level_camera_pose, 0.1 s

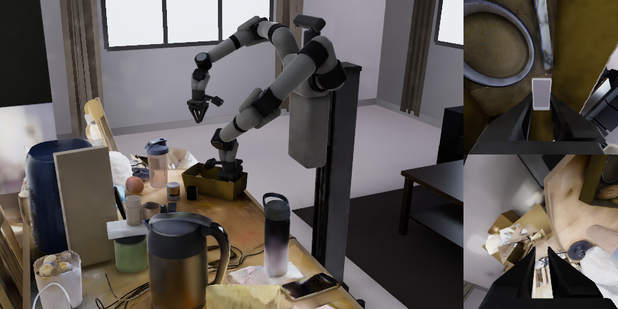R -141 633 2169, 0 100 -1, -36 -1 -93, 21. L 11 816 1896, 20 92 34, 41 -40 82, 30. Camera 845, 0 34 94, 100 0 0
R465658792500600499464499407021 L503704724520592534541460582030

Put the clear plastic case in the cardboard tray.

L500704725517592535542461582000
